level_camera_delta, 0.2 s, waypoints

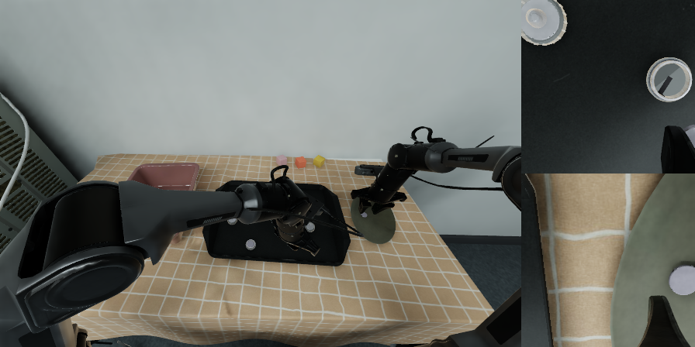R 340 490 360, 1 100 6, 100 0 -8, 35. L 86 475 248, 17 97 17, 71 0 -71, 19. Camera 534, 0 68 73, 100 0 0

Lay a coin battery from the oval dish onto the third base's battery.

R500500500500500500501 L503502507501500498494
